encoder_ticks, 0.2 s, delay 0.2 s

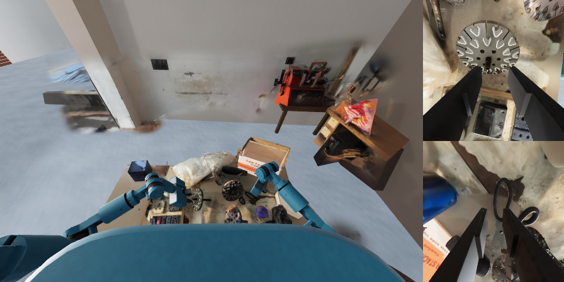R joints 123 -96 61 60 13 -87 -24, 477 -283 74, 7 7 -100, -78 62 -1, 19. L joints -101 -80 146 -100 -24 74 22, 407 133 132, 9 -44 -90, -98 -20 0, 33. Torso joints 432. Base. Camera 60 1 936, 72 0 -70, -1 -100 0
3453,961,2740,2732,2199,1061,1781,19,899,1135,3709,905,1774,2885,2294,33,432,0,0,2048

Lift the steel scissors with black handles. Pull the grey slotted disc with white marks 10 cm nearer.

3454,959,2739,2711,2199,1079,1778,18,890,1121,3707,939,1774,2881,2301,32,432,0,0,2048
